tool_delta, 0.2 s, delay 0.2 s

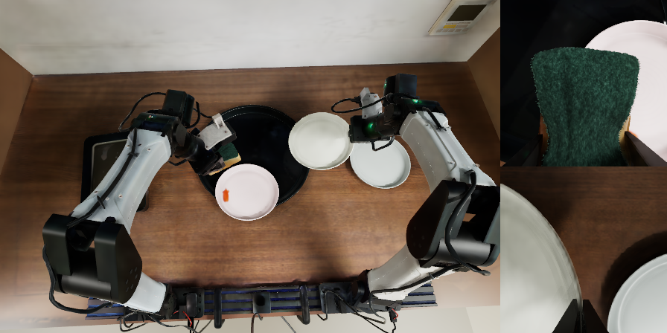R 289 685 366, -19 93 32, 98 16 12, 3. L -91 661 277, 44 89 12, 55 -16 -82, 49. Camera 794, 0 93 36, 100 0 0

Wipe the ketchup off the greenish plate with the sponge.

R493546480509503503497 L451498457500495503494
